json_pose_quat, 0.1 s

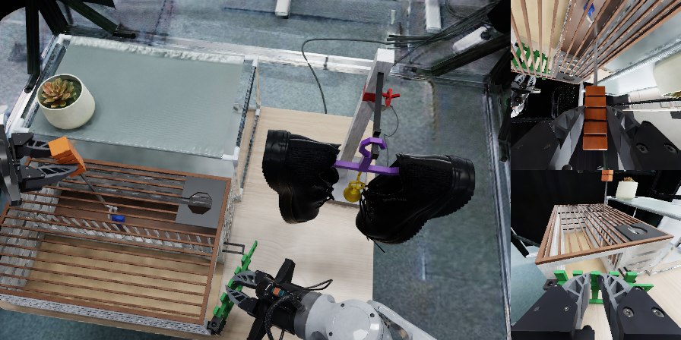R 244 94 145, 28 82 -50, 95 -32 1, 14. L 382 401 298, 49 -71 -51, 82 57 1, 29. Camera 86 33 928, 45 7 -89, 15 -99 0
{"right": {"position": [0.244, 0.094, 0.145], "rotation": [0.289, -0.703, -0.505, -0.408], "gripper": 0.014}, "left": {"position": [0.382, 0.401, 0.298], "rotation": [0.440, 0.406, 0.768, -0.229], "gripper": 0.029}}

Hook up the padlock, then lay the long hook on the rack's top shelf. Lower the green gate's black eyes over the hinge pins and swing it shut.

{"right": {"position": [0.243, 0.094, 0.145], "rotation": [0.289, -0.703, -0.505, -0.409], "gripper": 0.000}, "left": {"position": [0.385, 0.399, 0.327], "rotation": [0.450, 0.368, 0.787, -0.207], "gripper": 0.000}}
